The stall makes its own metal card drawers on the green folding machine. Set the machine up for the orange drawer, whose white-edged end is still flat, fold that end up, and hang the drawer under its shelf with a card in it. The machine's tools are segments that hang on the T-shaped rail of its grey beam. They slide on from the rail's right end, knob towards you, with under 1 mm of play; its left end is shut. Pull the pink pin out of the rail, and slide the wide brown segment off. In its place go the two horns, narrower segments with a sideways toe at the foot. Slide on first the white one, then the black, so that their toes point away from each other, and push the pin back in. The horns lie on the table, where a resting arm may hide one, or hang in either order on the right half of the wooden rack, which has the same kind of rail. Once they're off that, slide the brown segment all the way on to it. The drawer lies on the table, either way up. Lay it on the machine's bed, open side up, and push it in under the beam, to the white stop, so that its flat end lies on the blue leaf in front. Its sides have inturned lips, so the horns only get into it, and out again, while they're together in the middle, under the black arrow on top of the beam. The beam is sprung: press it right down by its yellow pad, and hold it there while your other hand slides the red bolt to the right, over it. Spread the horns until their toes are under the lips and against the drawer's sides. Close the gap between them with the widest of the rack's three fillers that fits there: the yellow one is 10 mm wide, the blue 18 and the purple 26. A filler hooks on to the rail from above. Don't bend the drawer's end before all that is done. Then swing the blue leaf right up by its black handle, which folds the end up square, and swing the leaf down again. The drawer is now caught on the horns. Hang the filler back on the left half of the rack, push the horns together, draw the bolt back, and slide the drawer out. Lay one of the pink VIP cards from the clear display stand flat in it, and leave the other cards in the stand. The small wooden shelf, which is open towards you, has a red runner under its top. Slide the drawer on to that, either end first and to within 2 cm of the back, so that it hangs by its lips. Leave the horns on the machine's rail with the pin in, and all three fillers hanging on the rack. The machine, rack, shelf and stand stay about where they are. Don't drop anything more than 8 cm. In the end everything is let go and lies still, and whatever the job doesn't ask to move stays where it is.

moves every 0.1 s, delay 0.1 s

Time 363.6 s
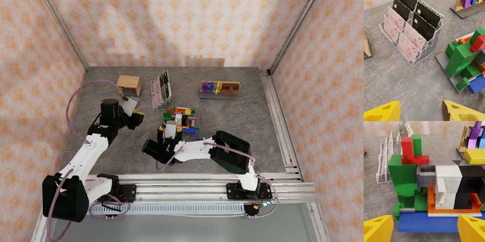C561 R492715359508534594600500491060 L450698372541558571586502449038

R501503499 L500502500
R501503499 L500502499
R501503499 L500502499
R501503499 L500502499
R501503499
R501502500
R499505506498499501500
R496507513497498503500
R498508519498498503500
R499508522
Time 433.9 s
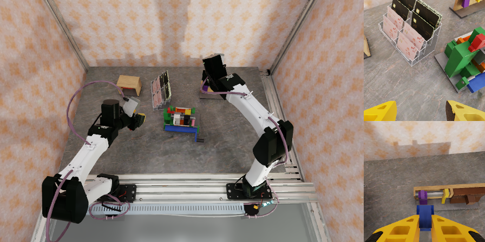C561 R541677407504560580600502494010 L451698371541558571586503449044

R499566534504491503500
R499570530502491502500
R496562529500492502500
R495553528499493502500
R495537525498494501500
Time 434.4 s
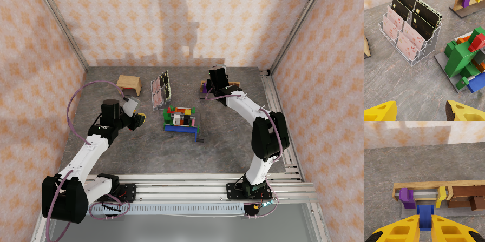C561 R547699415504561579600500495010 L451698371541558571586503449044

R497527520497496500500
R494517515498496500500
R492512512500495501500
R491515507498495501500
R492518505498495501500
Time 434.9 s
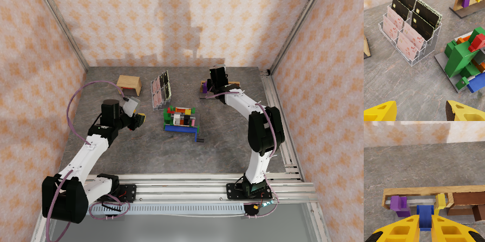C561 R549701418505562578600499494010 L451698371541558571586503449044

R492518505498496501500
R492518505498496501500
R492516505498496501500
R493509504499496502500
R495502503501497502500
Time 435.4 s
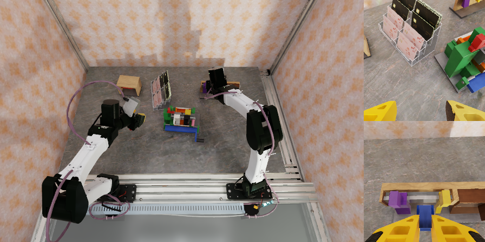C561 R547707419503565576600498497010 L451698371541558571586503449044

R497496503502499502500
R499497502
hold
hold
hold
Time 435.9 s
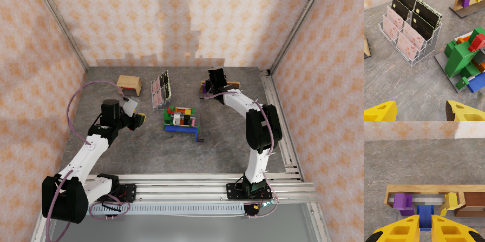C561 R547706420501563577600500499010 L451698371541558571586503449044

hold
R501502503
R501503507499500500500
R501504511
R501504513
R500503510
R499503508
R499504507
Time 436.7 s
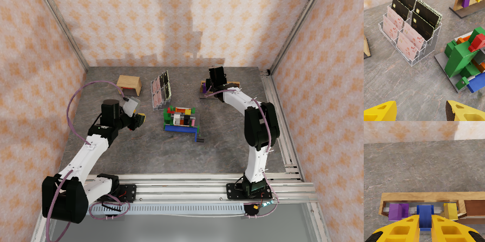C561 R547707424502563577600500497010 L451698371541558571586503449044

R499504505
R500506504
R500507504
R499505504
R499503504
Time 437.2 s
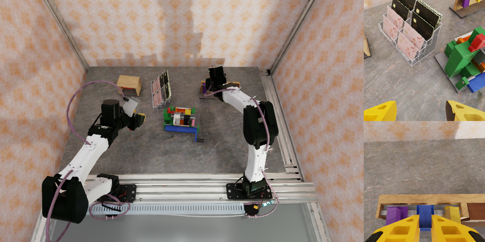C561 R548709425502564577600500498010 L451698371541558571586503449044

R499501503
R499499503
R499499503
R499499503
R499499502
hold
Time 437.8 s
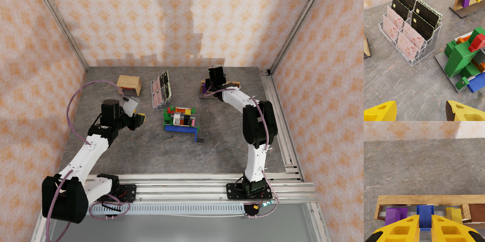C561 R547710426502564577600500498010 L451698371541558571586503449044

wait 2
R500504501
R499508502
R499509502501500501500
R499510501
R500509501
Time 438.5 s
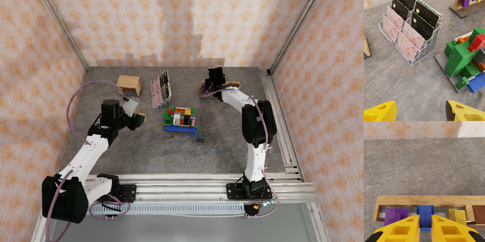C561 R547711426501564576600500499010 L451698371541558571586503449044

R500508501
R500511500
R499513499
R500512498
R500510498
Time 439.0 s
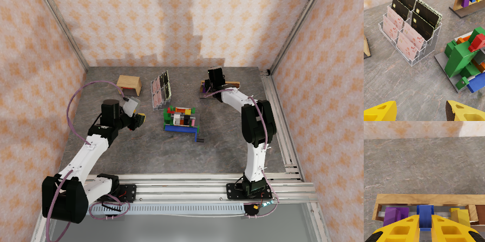C561 R547713426501564577600500499010 L451698371541558571586503449044

R500507498
R500506498
R500506498
R500505498
R500504499
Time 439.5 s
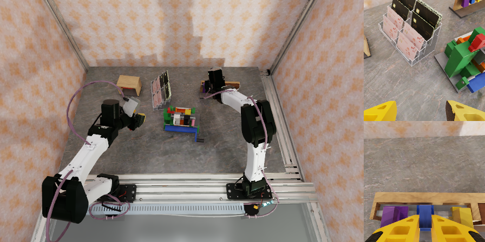C561 R547714426500563578600501499010 L451698371541558571586503449044

R500503499
R500502499
R500502499
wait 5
R500501499500500499514
R500500499500500499512
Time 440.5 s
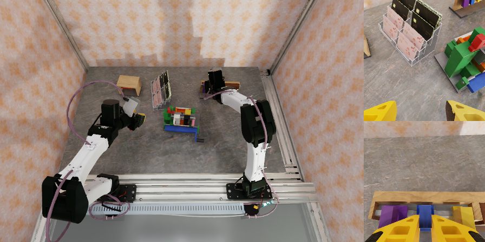C561 R547714426500563578600501499014 L451698371541558571586503449044

R501501499500500499507
R502502498
R502502498
R501501498
R501501498
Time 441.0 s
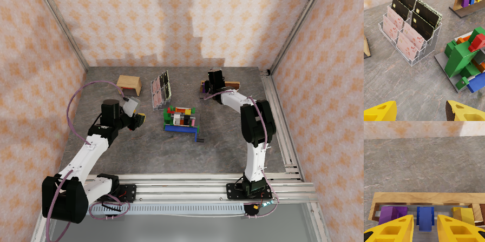C561 R547715426501562578600501499022 L451698371541558571586503449044

R501501498
hold
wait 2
R502494491497501499500
R504488482494501498500
R504480474492503498500
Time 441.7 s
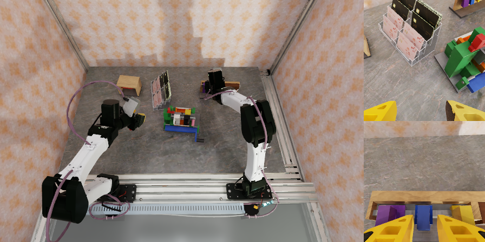C561 R548716425502564577600499498022 L451698371541558571586503449044

R503469470493504498500
R492457458492505499510
R483452449490506500510
R473451439488506501517
R469452433488507501512
